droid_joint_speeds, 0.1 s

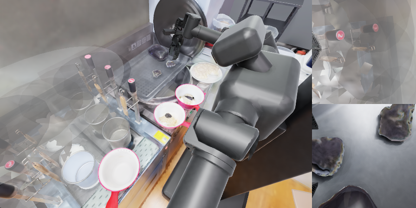R joints -50 -55 36 -87 17 55 92, 529 -411 328, 13 19 -97, 81 -58 0, 71. L joints 5 74 51 -89 13 66 -78, 413 658 561, 74 -19 -64, -24 -97 1, 0. Camera 35 453 951, 38 -51 -77, -80 -60 0

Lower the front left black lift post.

[0.00, 0.00, 0.00, 0.00, -0.01, -0.01, -0.01, 0.35, 0.09, -0.36, -0.03, -0.16, -0.10, -0.13, 0.11, 1.00]
